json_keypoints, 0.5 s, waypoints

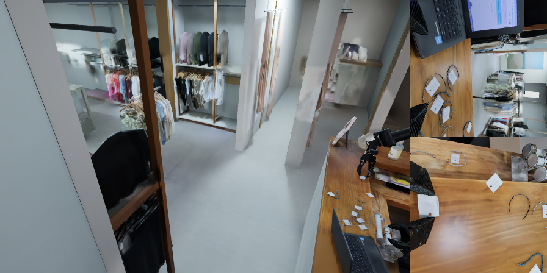R 334 -287 237, 2 50 -87, 100 -4 -1, 34. L 266 234 265, 96 -11 -27, -11 -99 1, 95. Camera 736 1423 1361, 40 -76 -51, -88 -47 0
{"right": {"points": [331.8, -347.3, 341.5, 306.7, -286.3, 237.7, 360.8, -288.7, 237.3]}, "left": {"points": [151.6, 247.5, 297.3, 260.0, 177.2, 265.8, 273.0, 291.0, 264.6]}}

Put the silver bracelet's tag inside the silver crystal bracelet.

{"right": {"points": [251.7, -354.3, 341.6, 229.1, -293.7, 237.9, 275.7, -294.5, 237.8]}}
